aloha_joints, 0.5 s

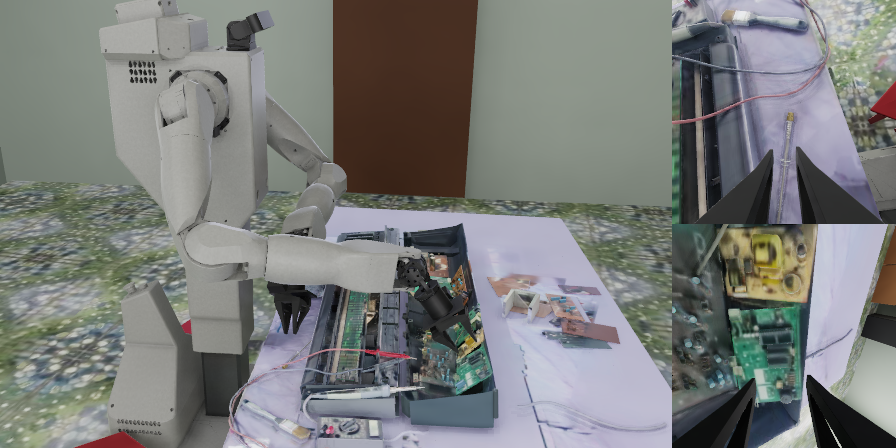R joints -24 -53 32 81 34 -12 46, 684 -464 123, 59 -3 -81, 81 1 59, 46. L joints 46 3 -97 -92 26 44 10, 274 -366 80, 1 -64 -77, -96 21 -19, 21. Camera 534 -1816 891, -10 93 -34, 99 10 0
[0.809, 0.058, -1.695, -1.601, 0.461, 0.765, 0.176, 0.23, -0.412, -0.925, 0.557, 1.422, 0.587, -0.209, 0.810, 0.51]

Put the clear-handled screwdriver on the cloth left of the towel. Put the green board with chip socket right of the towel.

[0.724, 0.009, -1.698, -1.435, 0.360, 0.666, 0.218, 0.23, -0.454, -0.860, 0.589, 1.310, 0.629, -0.170, 0.768, 0.52]
